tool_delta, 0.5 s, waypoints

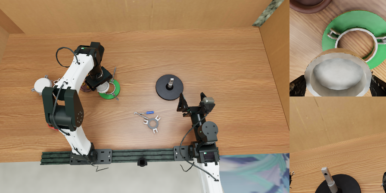R 201 715 244, -13 5 99, 95 28 11, 96. L -230 809 333, -2 99 -11, 74 9 66, 72. Camera 907, -1 95 32, 100 1 0

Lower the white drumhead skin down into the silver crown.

R500500500 L499525541500500508459
